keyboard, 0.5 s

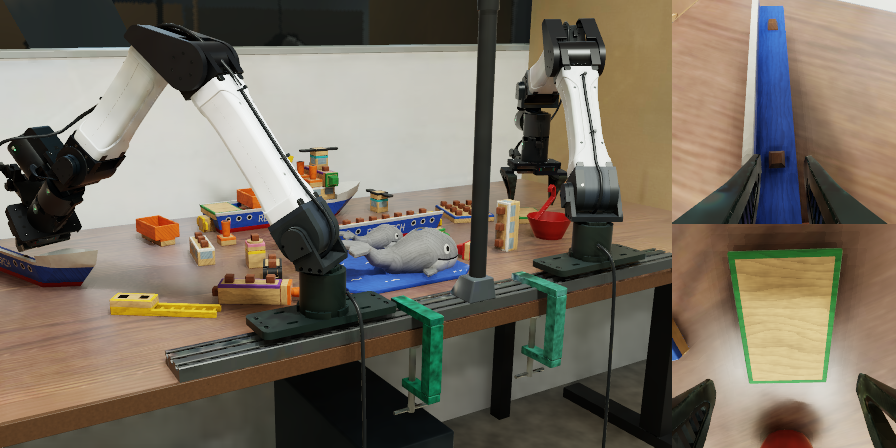R 437 328 1534, 0 100 0, 100 0 4, 87. L -519 315 1138, -58 62 53, 67 -1 74, 28. Camera 379, 0 24 97, 100 0 0

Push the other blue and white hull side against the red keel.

R> x1 L> a6 f2 x1
